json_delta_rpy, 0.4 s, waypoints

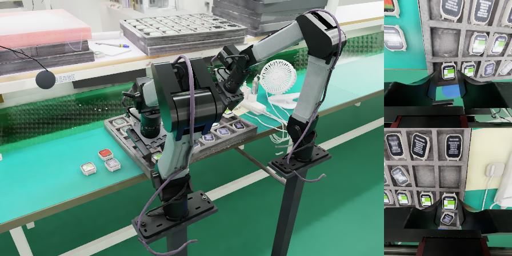R 322 -164 64, 52 7 -85, 9 -100 -3, 39. L 216 182 45, 45 -10 -89, 12 -98 17, 51. Camera -495 484 584, 74 -45 -50, -52 -85 0

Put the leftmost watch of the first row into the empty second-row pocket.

{"right": {"position": {"x": -7.9, "y": -0.9, "z": -27.9}, "rotation": {"roll": -1.3, "pitch": 5.5, "yaw": -0.1}, "grip": 0.31}, "left": {"position": {"x": 2.4, "y": 2.7, "z": -5.3}, "rotation": {"roll": 0.0, "pitch": -0.8, "yaw": 0.0}, "grip": 0.57}}
